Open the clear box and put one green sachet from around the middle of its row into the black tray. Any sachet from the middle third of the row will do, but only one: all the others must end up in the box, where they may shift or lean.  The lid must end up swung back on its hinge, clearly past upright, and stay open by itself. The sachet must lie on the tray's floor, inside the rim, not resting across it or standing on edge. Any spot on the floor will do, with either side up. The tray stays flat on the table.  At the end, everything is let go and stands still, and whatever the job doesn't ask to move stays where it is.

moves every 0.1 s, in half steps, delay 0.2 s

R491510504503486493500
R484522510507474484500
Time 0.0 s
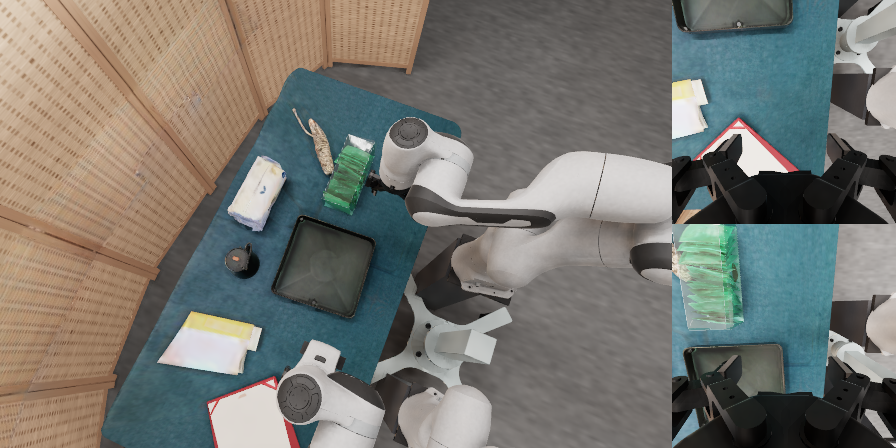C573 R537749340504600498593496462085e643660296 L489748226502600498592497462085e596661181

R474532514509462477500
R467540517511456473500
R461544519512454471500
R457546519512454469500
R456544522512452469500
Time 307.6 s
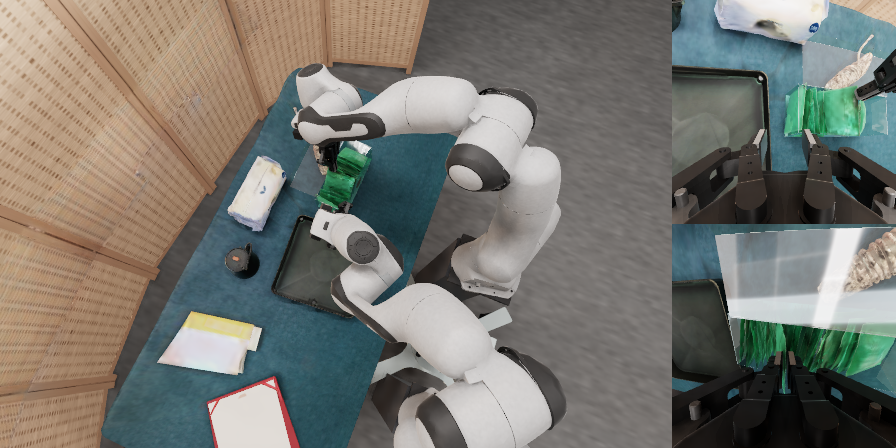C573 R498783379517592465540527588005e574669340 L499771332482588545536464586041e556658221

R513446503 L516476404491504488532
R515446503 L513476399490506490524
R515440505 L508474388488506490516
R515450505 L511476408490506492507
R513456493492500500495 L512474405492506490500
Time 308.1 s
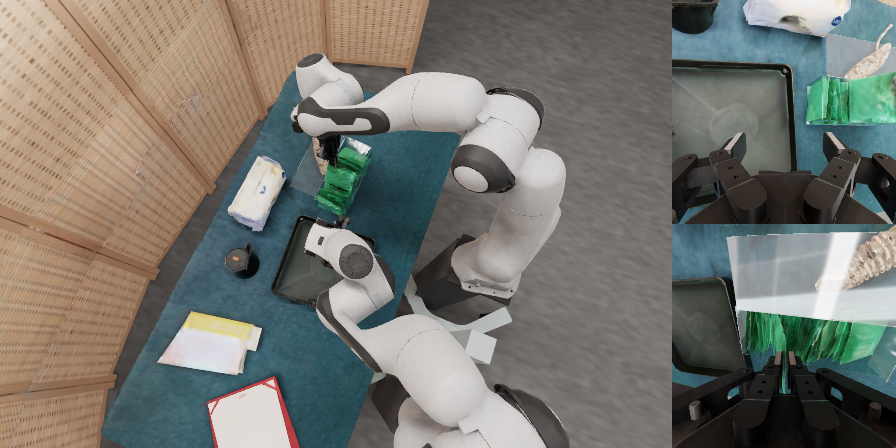C573 R499776380517592465540526588005e576667338 L497768318485591539537469588081e553655208

R510462481490500500495 L514474403490506490500
R508462470486500503495 L512474393488506490500
R506468470486500503495 L514476413490506494500
R500476451481502506495 L513474409490506494500
R495484429477502507495 L514474405490506494500
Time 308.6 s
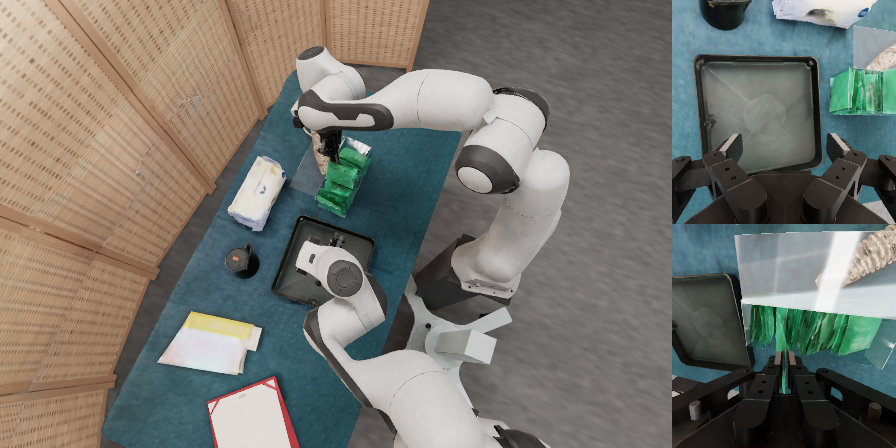C573 R499771380517592464539527588005e578666337 L494765303488594532537474589085e552654194

R491490412472500510495 L512474393489508494500
R498490425477500507495 L514478413491508496500
R500492422475500507495 L513476409491508496500
R499492418473502510495 L512474405490510494500
R496492407472502510495 L510474394489512494500
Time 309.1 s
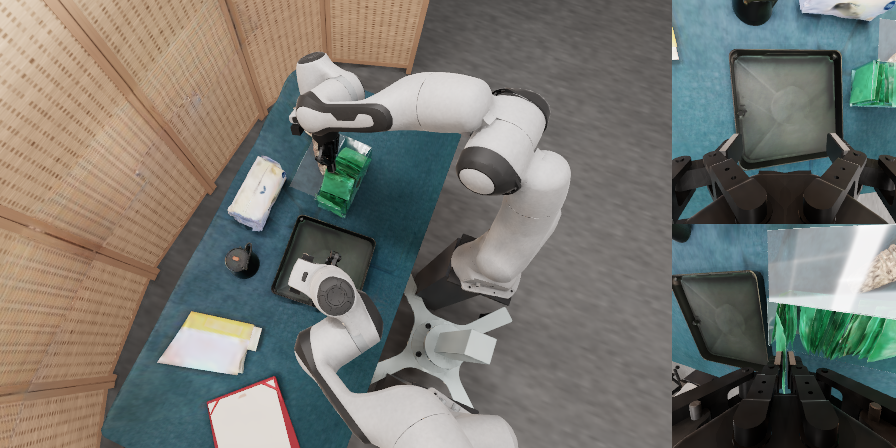C573 R497771371514588455537537585005e578665337 L492762289491596526537479590085e554654182

R500490424477502509495 L510478416491510496500
R500490422477502509495 L512476412491510496500
R497490419476502511495 L513476407491512496500
R493492409472502512495 L510476395489512496500
R497492429478502511495 L512480415491512498500
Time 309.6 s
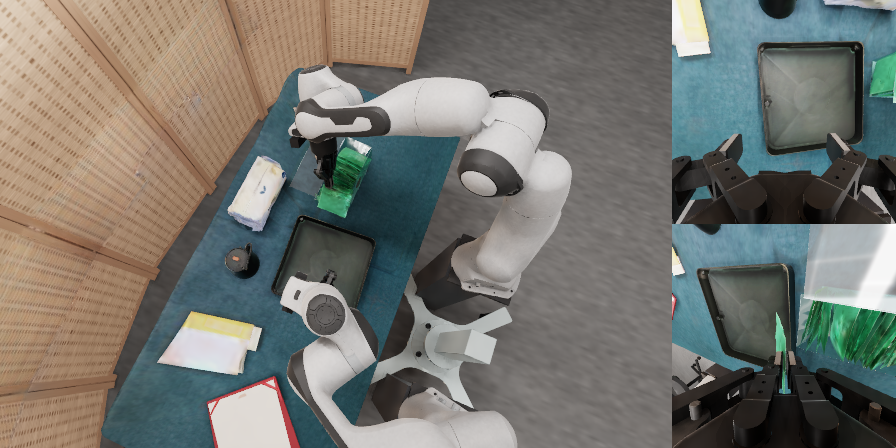C573 R495773359510583445535549580005e578665336 L490758275493598520538484591085e558656172

R497494427478502511495 L512478414491512498500
R492494424476502513495 L513478409489512496500
R488496415474502514495 L511476397487512497500
R492496432480502511495 L511480418491510498500
R492498432482504510495 L510478416491510498500
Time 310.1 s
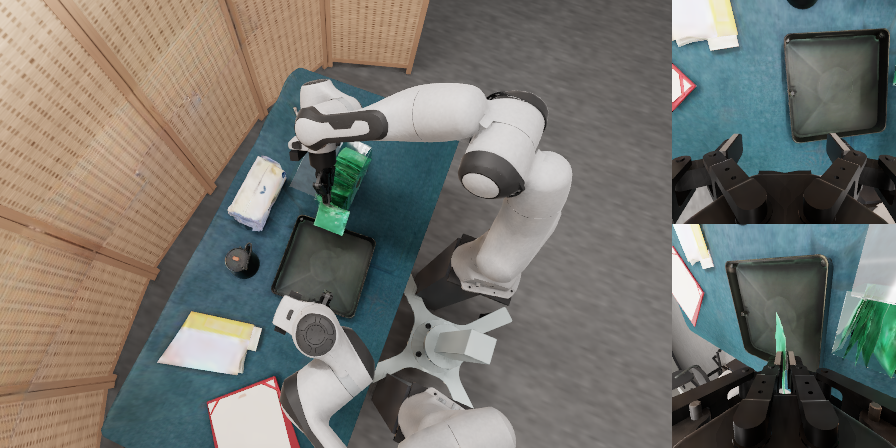C573 R493774346507575434532561573005e577665335 L488755261496599513540490591085e563659164

R487502431480504512495 L511478410491512496500
R485504421476504513495 L509476398489512496500
R489502439482504510495 L509480420491512496500
R488508443484504510495 L507476419491510496500
R486514444484504510495 L506476413489512496500
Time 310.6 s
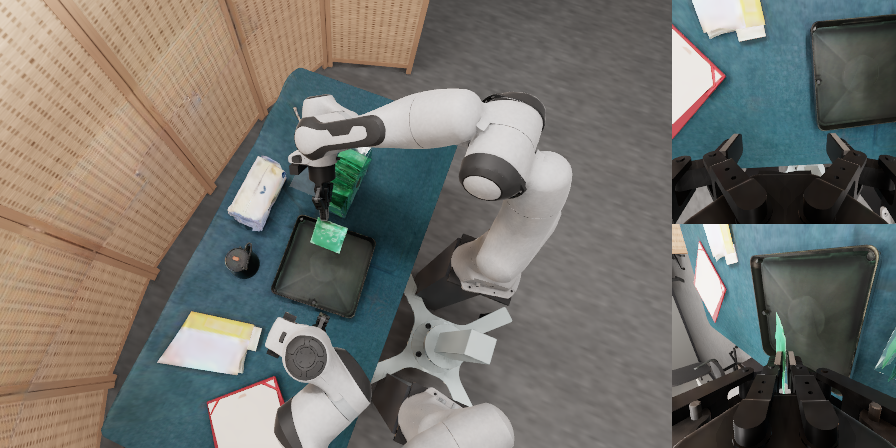C573 R491776334503568427528570566005e577665334 L486752246498600507541495591085e568661158

R483518438482504510495 L503474401487512497500
R485514450485504507495 L505476421491510496500
R485526448487502507495 L509482447495510497500
R482536447489502506495 L514488470499508496500
R482552445489504506495 L517492482500508498500
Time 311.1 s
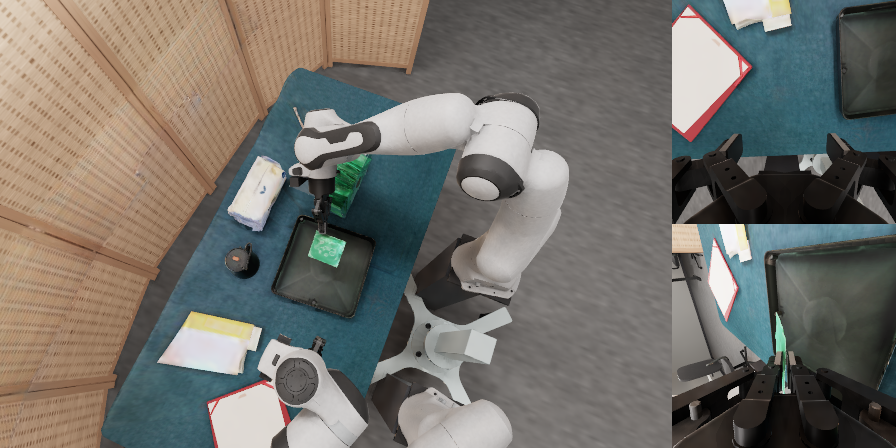C573 R490779326501562422526575560005e575666335 L484749233499600500543500590085e574663155

R484564444491504504495 L515494486500508498500
R485566450493504504495 L515494486500508498500
R484558456495504503495 L514494489500506498500
R484546465495504503495 L510496492
R483534471495504503495 L507498496
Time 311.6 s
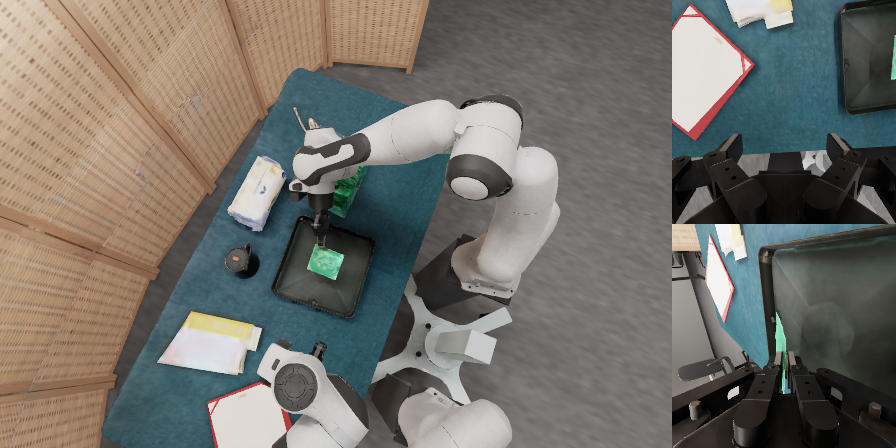C573 R489791318501561420525577559005e570670337 L485748231500600500545500589085e575664154

R485524477495504503495 L506502499
R486518481495504503495 L507504503
R484512483495504503495 L505506503
R484506483495504503495 L503504503
R483506485495504503495
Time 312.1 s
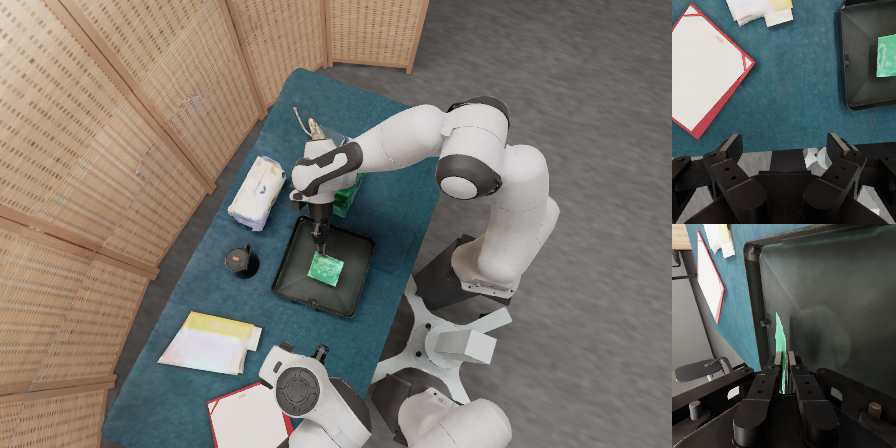C573 R489799315501561420525577559005e566673338 L486747230500600500546500589085e576665153

R483508485495504503495
R481510488495506503495
R481508488493506504495
R481502488493504506495
R481496490493504506495
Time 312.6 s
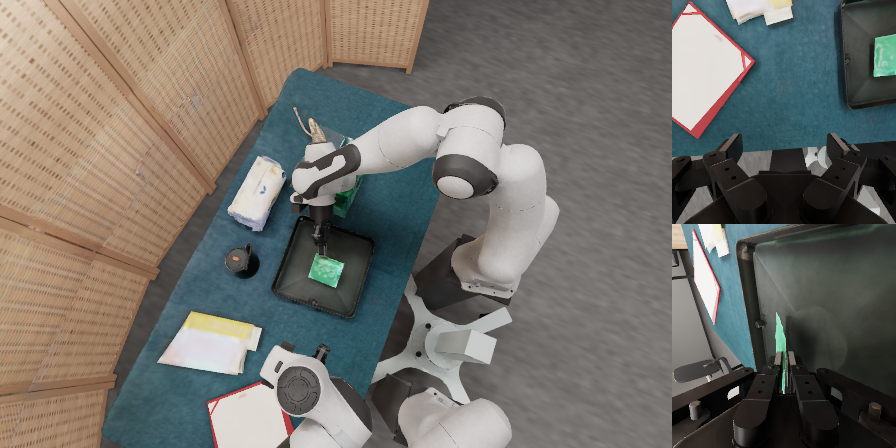C573 R489802314501561421525577559005e565674339 L486748230500600500546500589085e576665153

R479492490495504505495
R479490490495506503495
R479490490495506503496
R484492491495504503496
R489496496
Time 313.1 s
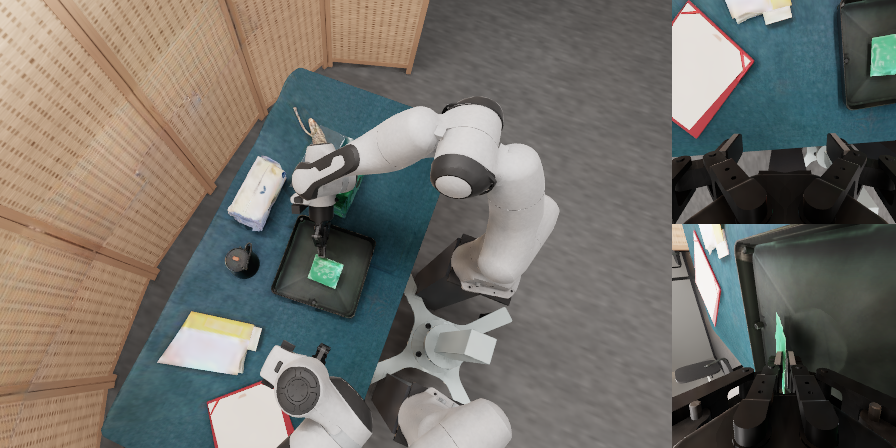C573 R489802314500560420525578558005e564675339 L486748230500600500546500589085e576665153

R496498499
hold
hold
hold
hold
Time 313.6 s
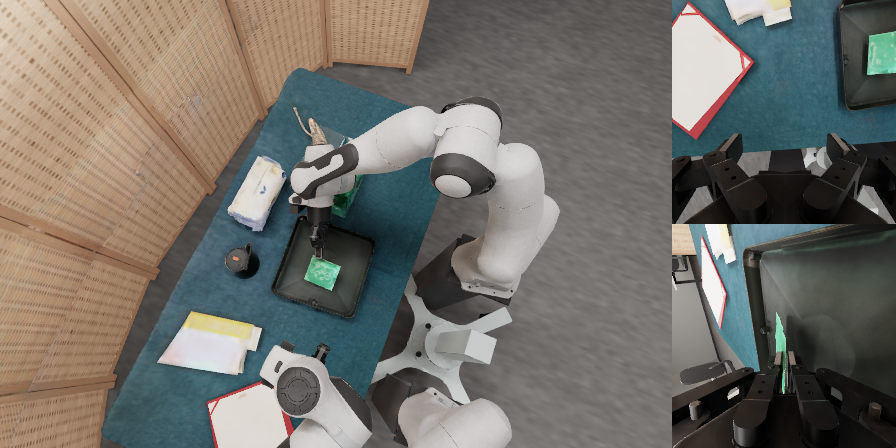C573 R487801313498558419525579556005e564675340 L486748230500600500546500589085e576665153

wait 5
R500508500
R500516500
R500520500502500500515
R500524502502500500515
R501518506502500500514
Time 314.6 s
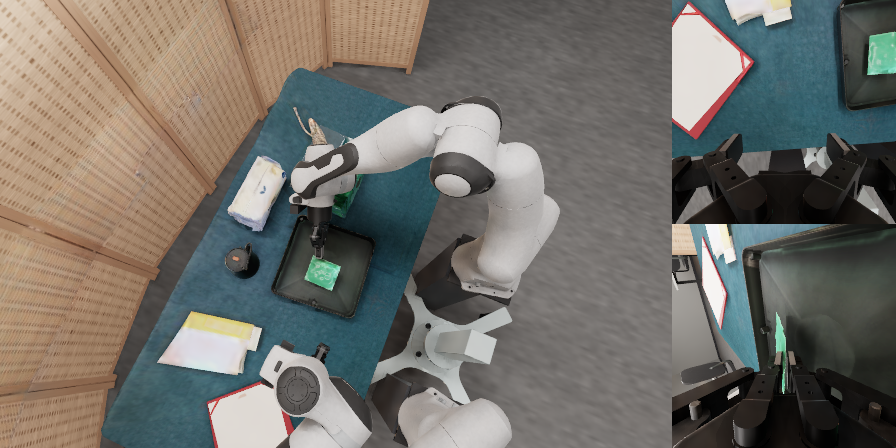C573 R487802313498558419525579556005e564676340 L486748230500600500546500589085e576665153

R502512510
R505504522
R509496533
R515476540
R519456543
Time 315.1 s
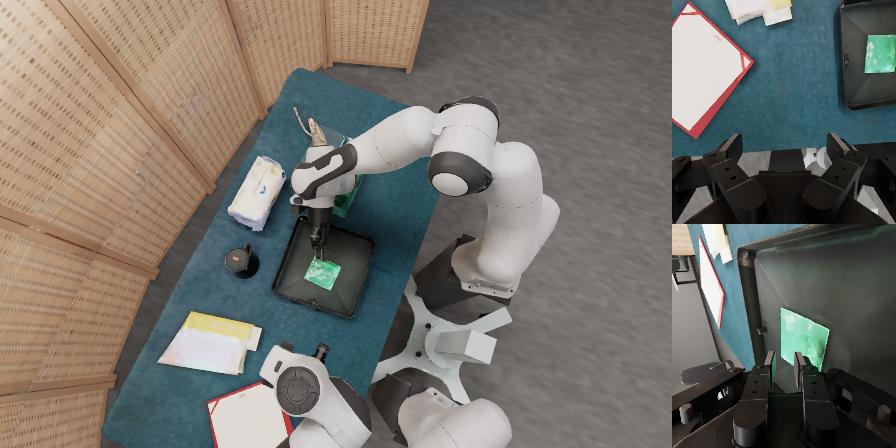C573 R487804313498558418525579556020e564676341 L486748230500600500546500589085e576665153

R525430542504496499500
R531410540507496496500
R535402538517498494540
R540402532527500492540
R547408527540504487540
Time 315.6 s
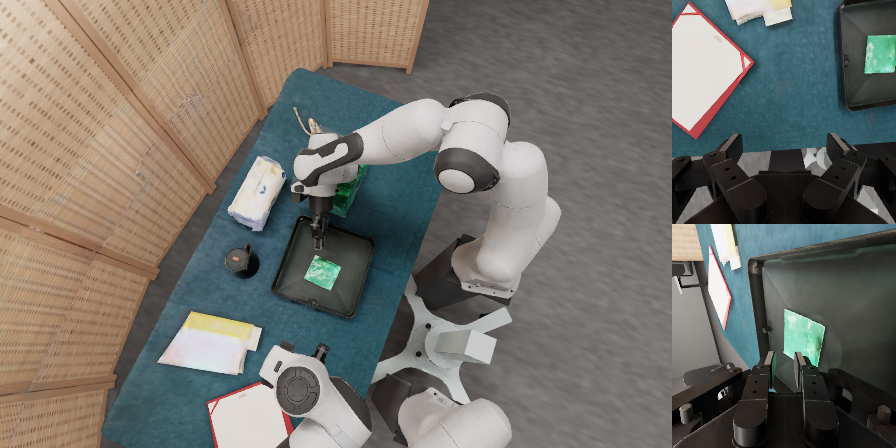C573 R487796320495558419524580556022e568673340 L486748230500600500546500589085e576665153

R554412521548506486540
R554418521556510486540
R552422522561512487532
R552424524563514486523
R553426525563514488513
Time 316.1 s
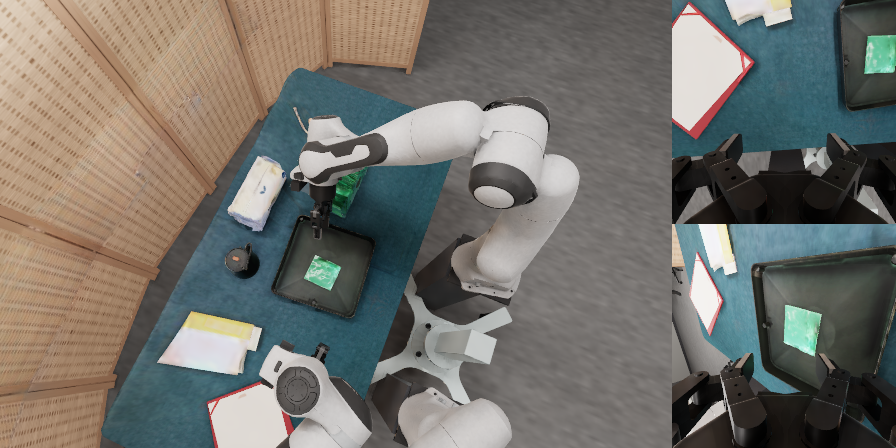C573 R489780326496574433529565571067e580662329 L486748230500600500546500589085e576665153

R551426528563516488500
R549428528561516491500
R547428529561516491500
R545428529560516493500
R543430530560516493500
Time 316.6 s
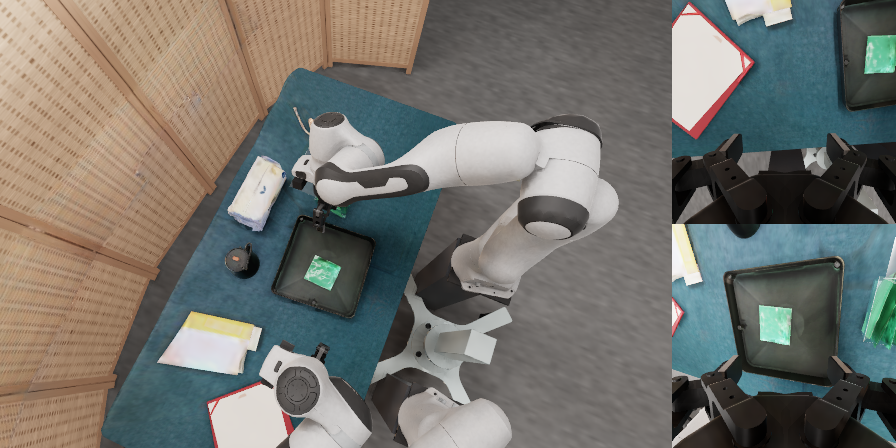C573 R494766331497593464537535586084e596655313 L486748230500600500546500589085e576665153

R543430530560516493500
R536452523546514494500
R530472514530510498500
R527492513516508497500
R525502513509506496500
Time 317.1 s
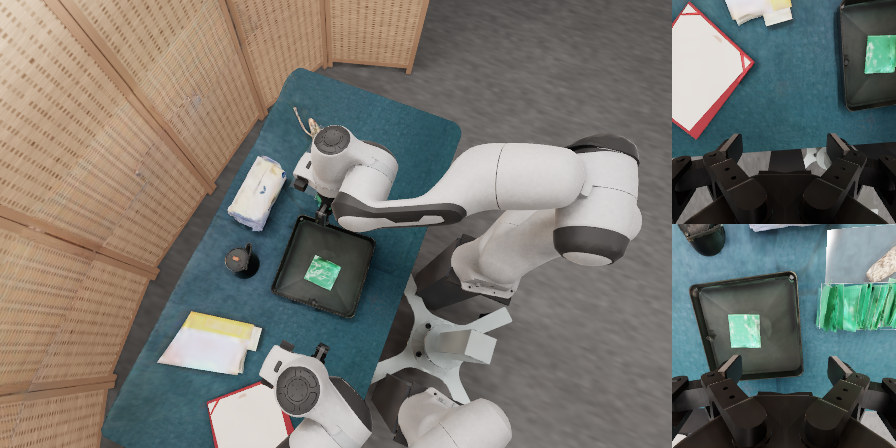C573 R497753334499600494544506590084e607653303 L486748230500600500546500589085e576665153

R523506513507506496500
R521504514507504496500
R517500511506504499500
R512496508
R507496503
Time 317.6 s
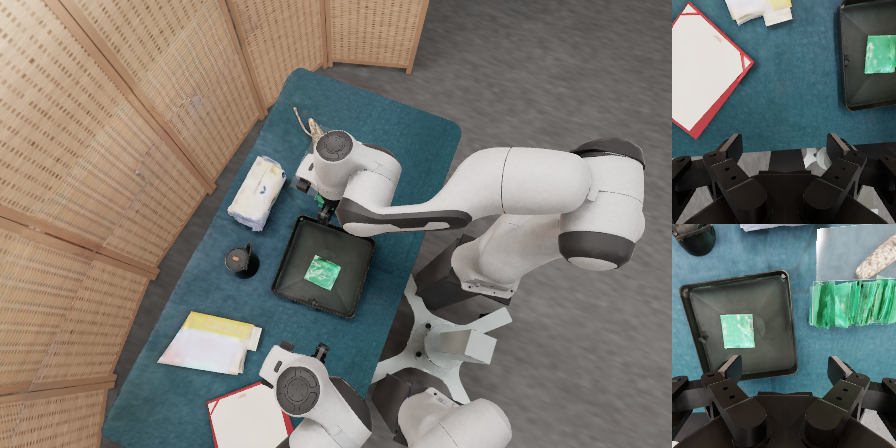C573 R500753335500600498545501589084e608653302 L486748230500600500546500589085e576665153

R502496502
hold
hold
R498502498
R497502497
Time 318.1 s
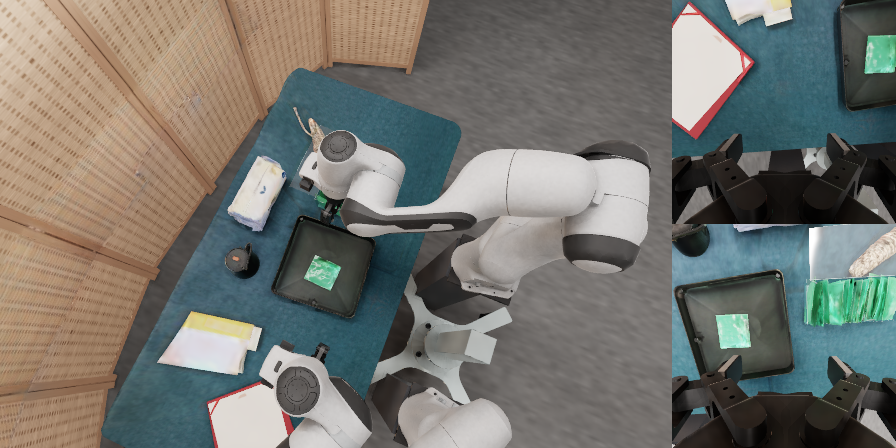C573 R501752336500600500547500589084e610653301 L486748230500600500546500589085e576665153

R497502497
R495502497
R496502499
R496502499
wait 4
R488530503503498497500
R480558504507498496500
R474578504509498494500
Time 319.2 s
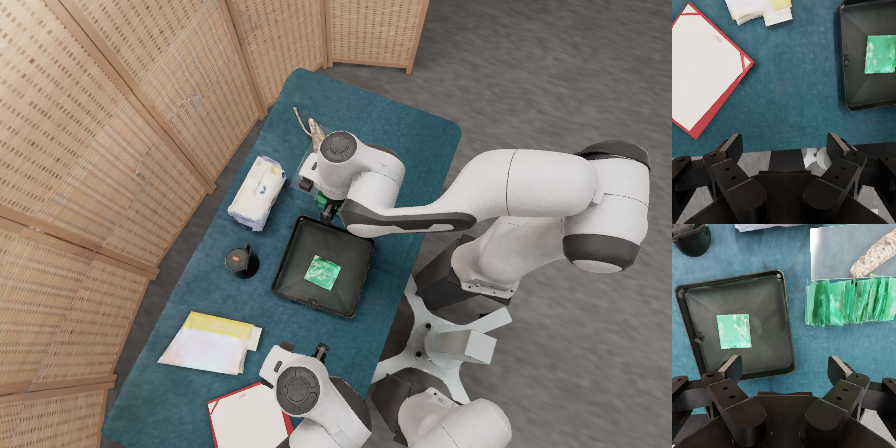C573 R501753336500600500546500589084e609653301 L486748230500600500546500589085e576665153

R469592500509498492500
R465596501509496492500
R464590502509496494500
R462590504509498494500
R460588505511498494500
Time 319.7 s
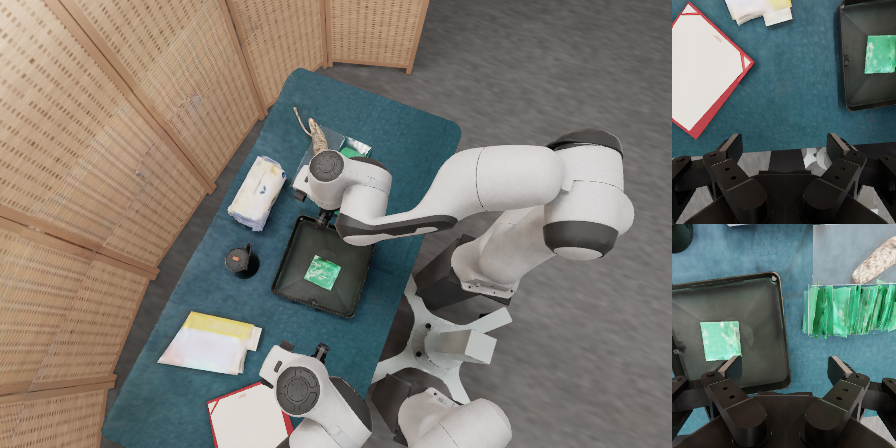C573 R497767337503600507544493589084e600654307 L486748230500600500546500589085e576665153

R458582505509498494500
R454584504509498494500
R452586506507498494500
R454578506507500496500
R459580509505500497500
